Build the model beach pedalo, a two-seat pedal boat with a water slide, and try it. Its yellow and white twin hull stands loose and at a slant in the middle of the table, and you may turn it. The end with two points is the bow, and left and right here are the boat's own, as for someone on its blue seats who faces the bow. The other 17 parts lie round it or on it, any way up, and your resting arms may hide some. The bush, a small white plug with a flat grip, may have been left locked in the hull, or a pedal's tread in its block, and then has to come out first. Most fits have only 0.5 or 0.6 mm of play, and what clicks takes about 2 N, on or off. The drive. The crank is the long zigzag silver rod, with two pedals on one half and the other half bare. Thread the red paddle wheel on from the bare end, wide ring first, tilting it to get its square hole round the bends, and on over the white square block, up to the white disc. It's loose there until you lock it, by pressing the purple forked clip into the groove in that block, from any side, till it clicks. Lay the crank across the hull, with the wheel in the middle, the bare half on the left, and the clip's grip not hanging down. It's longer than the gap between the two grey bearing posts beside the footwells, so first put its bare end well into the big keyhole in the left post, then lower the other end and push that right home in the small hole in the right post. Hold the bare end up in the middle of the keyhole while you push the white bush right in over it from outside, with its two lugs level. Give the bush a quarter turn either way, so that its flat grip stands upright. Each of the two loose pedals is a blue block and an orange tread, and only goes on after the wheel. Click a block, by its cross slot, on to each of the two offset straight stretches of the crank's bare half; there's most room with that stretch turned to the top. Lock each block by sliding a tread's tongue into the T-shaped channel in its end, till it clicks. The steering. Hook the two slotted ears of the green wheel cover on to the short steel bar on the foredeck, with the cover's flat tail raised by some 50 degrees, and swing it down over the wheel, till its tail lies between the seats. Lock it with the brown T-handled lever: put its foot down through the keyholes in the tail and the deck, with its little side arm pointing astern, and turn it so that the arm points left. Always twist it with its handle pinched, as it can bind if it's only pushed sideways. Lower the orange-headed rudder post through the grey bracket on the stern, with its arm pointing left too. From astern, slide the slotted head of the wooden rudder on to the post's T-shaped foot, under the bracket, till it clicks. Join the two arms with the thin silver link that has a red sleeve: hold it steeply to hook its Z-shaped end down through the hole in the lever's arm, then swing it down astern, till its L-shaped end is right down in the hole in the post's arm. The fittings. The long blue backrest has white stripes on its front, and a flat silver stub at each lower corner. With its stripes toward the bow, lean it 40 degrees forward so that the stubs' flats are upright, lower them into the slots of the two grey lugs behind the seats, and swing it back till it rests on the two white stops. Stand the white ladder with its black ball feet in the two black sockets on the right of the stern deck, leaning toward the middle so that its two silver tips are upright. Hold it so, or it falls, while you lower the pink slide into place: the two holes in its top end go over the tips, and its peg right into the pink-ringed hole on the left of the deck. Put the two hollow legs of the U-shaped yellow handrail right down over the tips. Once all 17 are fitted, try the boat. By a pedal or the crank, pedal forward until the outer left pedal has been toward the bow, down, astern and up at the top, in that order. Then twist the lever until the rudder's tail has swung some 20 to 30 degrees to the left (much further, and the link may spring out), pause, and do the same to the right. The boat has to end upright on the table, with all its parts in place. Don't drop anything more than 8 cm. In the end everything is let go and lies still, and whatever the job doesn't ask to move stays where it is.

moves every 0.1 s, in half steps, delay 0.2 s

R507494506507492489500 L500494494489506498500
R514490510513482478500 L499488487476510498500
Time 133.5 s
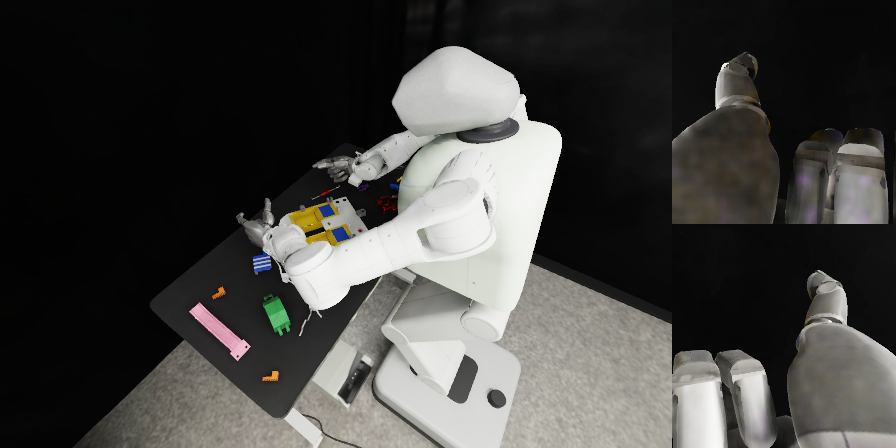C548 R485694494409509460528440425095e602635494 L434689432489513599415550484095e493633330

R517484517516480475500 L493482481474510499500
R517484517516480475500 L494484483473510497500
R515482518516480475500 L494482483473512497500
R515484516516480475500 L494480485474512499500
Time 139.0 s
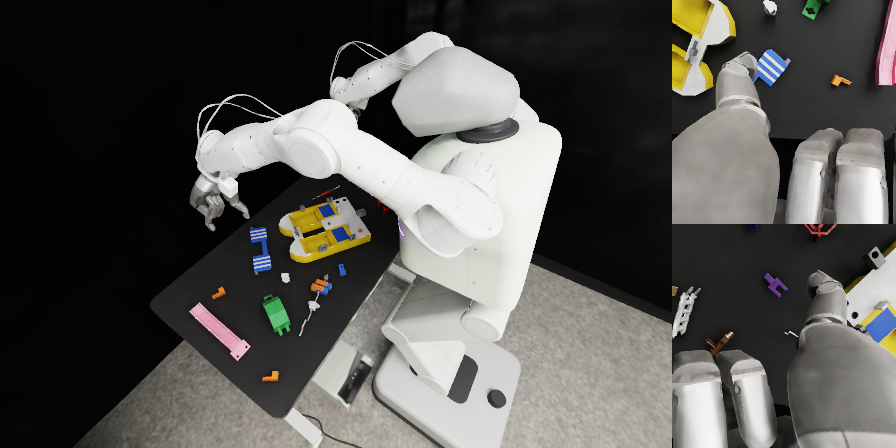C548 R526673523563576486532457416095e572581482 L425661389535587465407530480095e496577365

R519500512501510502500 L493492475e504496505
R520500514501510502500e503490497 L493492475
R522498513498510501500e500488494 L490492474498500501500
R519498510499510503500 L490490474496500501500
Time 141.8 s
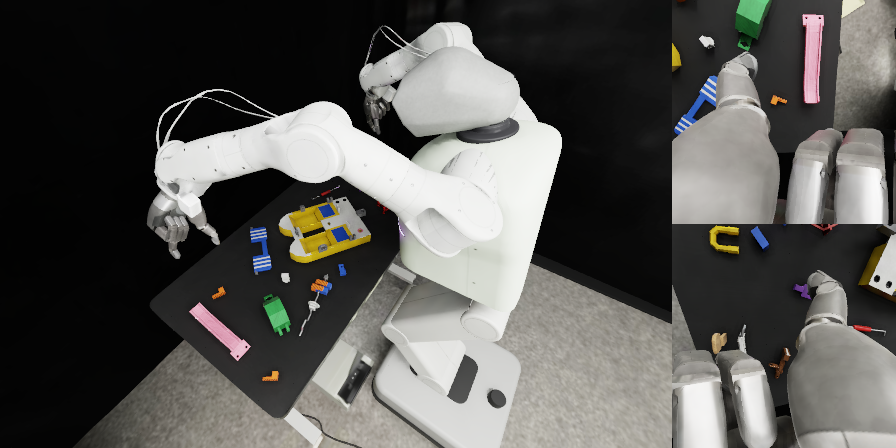C548 R550672537545580459497456410095e581575486 L415651358535581454407528478095e494574358

R508500505 L496498491
R508500503500504500500e493498494 L497498493
R508500503e492498495 L497496493
R503500503 L497496493498500501500
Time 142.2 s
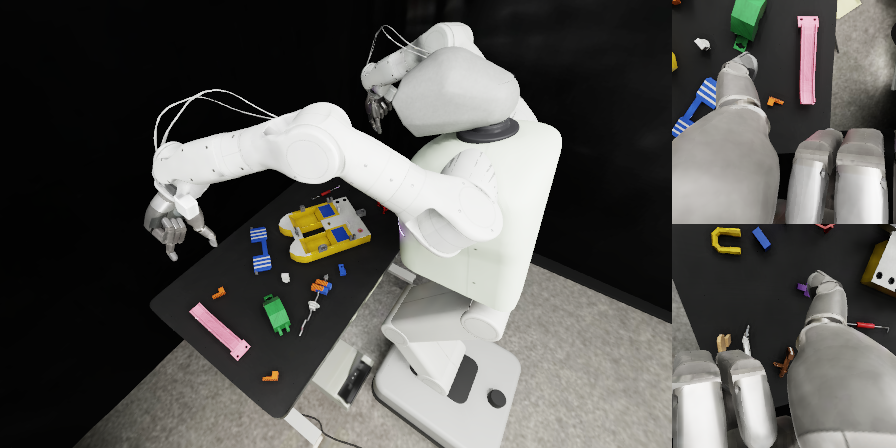C548 R552672538544580458495456411095e582575486 L414651356535581453406528479095e494574357

R503500503500502500500 L497498493e502502510
R505500502 L497498493
R507500502498504501500 L498498494
R506500504 L498498494
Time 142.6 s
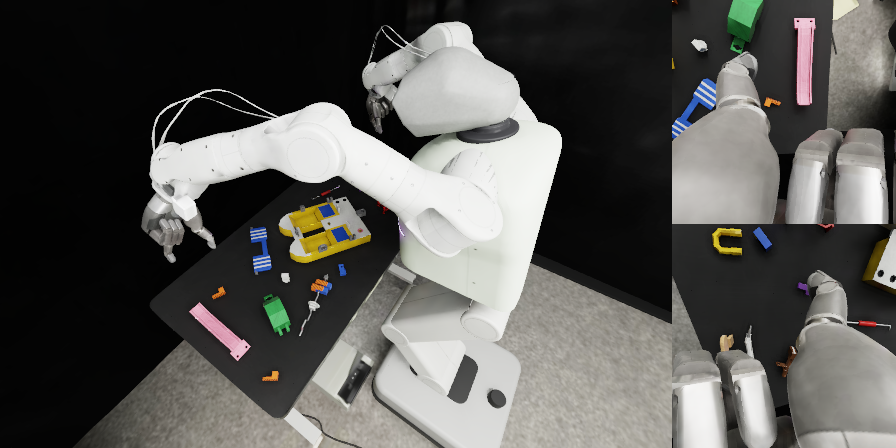C548 R553672539543580458494456411095e581575486 L414650355535581453406528478095e494574358

R506500504 L498498494
R505500502500502500500 L497498493497500499500
R506498504 L497498493
R506498504500504500500 L500498494
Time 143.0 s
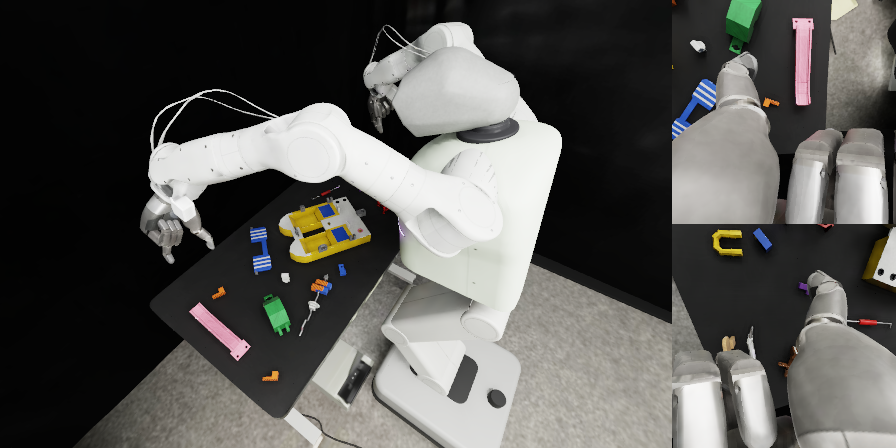C548 R554672539542580456492455411095e582576486 L413650353535581452406528478095e494574358

R505500502 L500498494
L499498496
Re493498494 Le502500510
Re492498495 Le504500509
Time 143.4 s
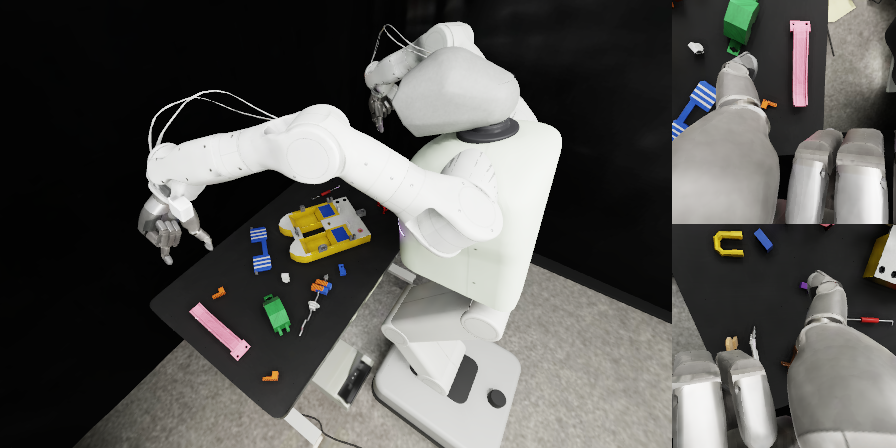C548 R555672540541580455491455411095e582576487 L413649353535580452406528478095e494575358

hold
hold
hold
hold
